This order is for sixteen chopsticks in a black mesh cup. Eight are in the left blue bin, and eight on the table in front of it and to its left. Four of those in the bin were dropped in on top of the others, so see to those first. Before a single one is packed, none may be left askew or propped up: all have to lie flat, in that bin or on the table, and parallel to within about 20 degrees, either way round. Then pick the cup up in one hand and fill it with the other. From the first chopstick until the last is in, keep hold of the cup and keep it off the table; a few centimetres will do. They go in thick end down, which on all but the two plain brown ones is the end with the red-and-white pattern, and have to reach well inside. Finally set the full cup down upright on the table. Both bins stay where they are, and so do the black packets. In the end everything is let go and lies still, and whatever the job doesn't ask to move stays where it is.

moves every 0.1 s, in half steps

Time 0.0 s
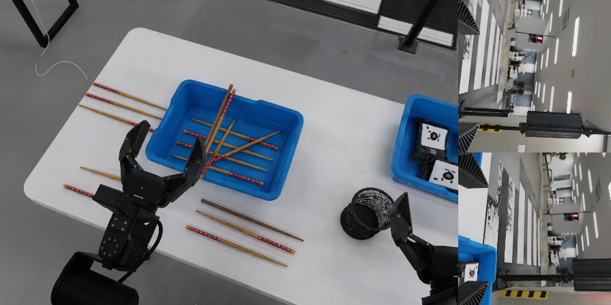C562 R594653312511504599599505489107e556653167 L482649344534479592593490463107e430649208

L504504497489506498500
L505506495479514498500
L508506488463526497500e393462513
L511512484446532496500e370450532
L518510476442534505500
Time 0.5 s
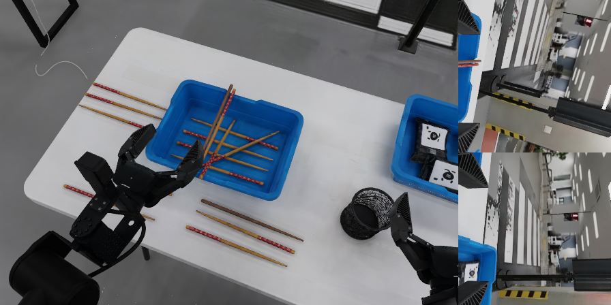C562 R594653312511504599599505489107e556653167 L485655342552510585583471453107e412642214

L514508477441532512500
L511504482441526522493
L508500488445520529493
L512496498457512531464
L503492505474506525467
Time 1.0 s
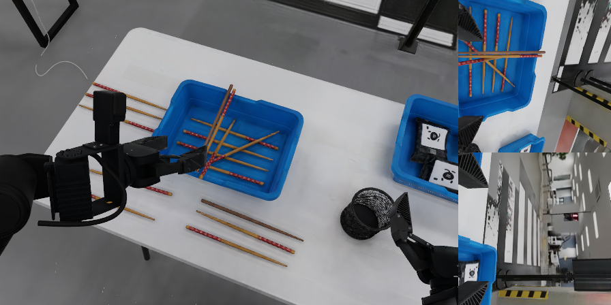C562 R594653312511504599599505489107e556653167 L488660335557558558582462457095e400638240

L510498498469510531475
L510516488459506549464
L509512492461504561471
L509512492469504559461
L507510496476502556474e551408635
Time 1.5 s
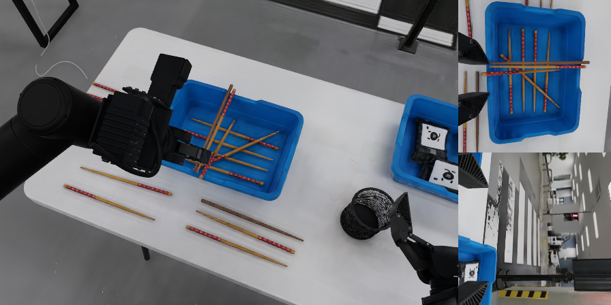C562 R594653312511504599599505489107e556653167 L490663331524593529592488463034e404621279

L512502500487502537479e529406596
L497500505493500528489e517416566
L495498507496500513494
L495496507
L496500503
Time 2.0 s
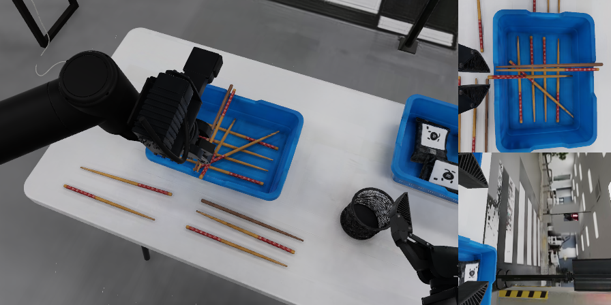C562 R594653312511504599599505489107e556653167 L491664331510597524593500463018e408608292

hold
hold
L501494514
L503488528
L515506564502498500509
L521528594502496500509e550486537
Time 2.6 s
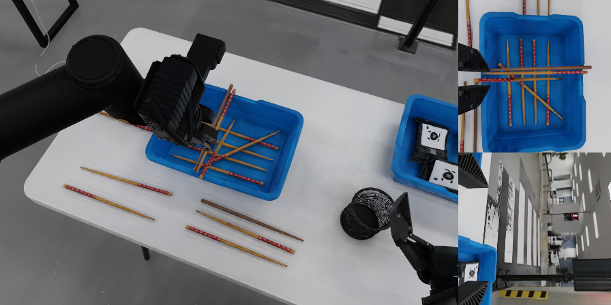C562 R594653312511504599599505489107e556653167 L493665340510597524593500463022e413608295

L523536604500496500507e562478543
L518530611
L520536592500496502500
L515540577
L509536543
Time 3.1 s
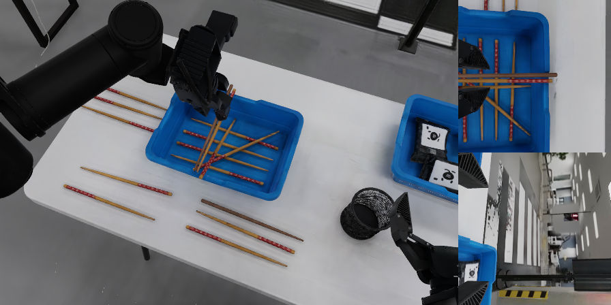C562 R594653312511504599599505489107e556653167 L497675363509596525594501465026e429606303

L504528518
L501516504
L502506498
L500504498
L500504498
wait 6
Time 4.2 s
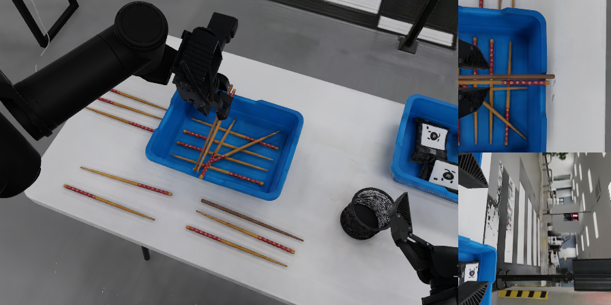C562 R594653312511504599599505489107e556653167 L498677364508596525594501466026e431607303

L502516502
L505532505
L505542505
L504544507
L502536508
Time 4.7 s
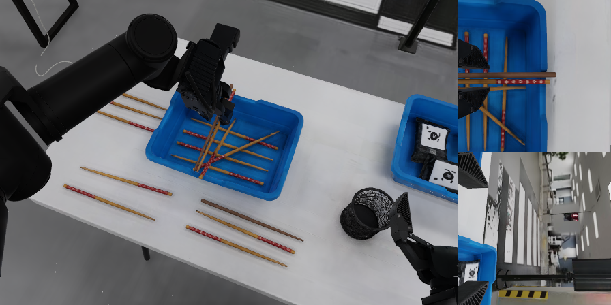C562 R594653312511504599599505489107e556653167 L499686366509596525594501465026e434609303

L501528506
L501518506
L501512504
L500504502500500500474
L500500500500500500474
